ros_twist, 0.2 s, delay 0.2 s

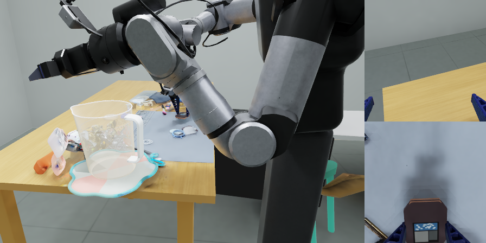R 320 -182 29, 0 0 -100, 94 -33 0, 40. L 534 221 240, 95 -14 -27, -15 -99 -2, 103. Camera 111 752 346, 21 -92 -34, -98 -22 0

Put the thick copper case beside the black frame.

right_twist: {linear: {x: 0.001, y: 0.002, z: 0.000}, angular: {x: 0.00, y: -0.01, z: 0.02}}
right_gripper: {position: 0.055}
left_twist: {linear: {x: 0.000, y: 0.000, z: 0.000}, angular: {x: 0.00, y: 0.00, z: 0.00}}
left_gripper: {position: 0.103}
